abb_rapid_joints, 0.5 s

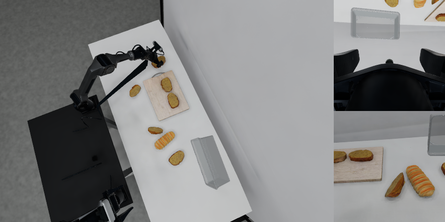R joints 0 2 -30 2 63 -1, 106 -289 344, 85 9 -51, -11 99 1, 100. L joints 17 143 -105 3 26 -3, 558 472 75, 48 16 -86, -31 95 0, 100. Camera 374 -150 1183, 8 20 -98, 92 -38 0
T_ROB_R: MoveAbsJ [-0.2,2.3,-29.8,2.2,63.3,-1.0], vmax, fine, tool0;
T_ROB_R: g_MoveTo 99.8;
T_ROB_L: MoveAbsJ [16.7,143.0,-104.9,2.9,26.3,-3.1], vmax, fine, tool0;
T_ROB_L: g_MoveTo 99.8;

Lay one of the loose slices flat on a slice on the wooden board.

T_ROB_L: MoveAbsJ [17.0,150.5,-109.4,2.8,23.3,-2.6], vmax, fine, tool0;
